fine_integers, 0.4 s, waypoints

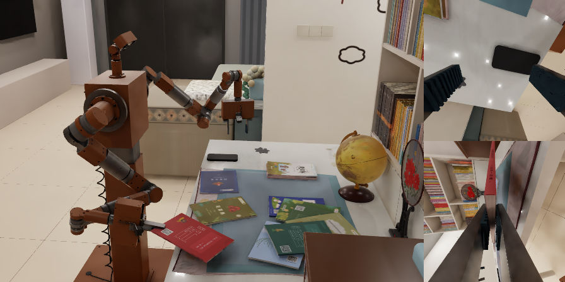R 260 -434 79, 98 7 -17, -17 0 -99, 6. L 468 411 153, 1 0 -100, -97 -26 -1, 88. Base. Head 0 52. Camera 584 -1724 877, -11 93 -34, 99 11 0
25976,-43391,7943,-13661,12811,-10684,565,46844,41138,15298,-24909,19101,-82,8786,0,0,0,1,9082

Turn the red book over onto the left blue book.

33331,-49700,11569,-13930,12214,-11475,0,46841,41140,15290,-24934,19079,-96,8759,-1,-1,2,2,9054
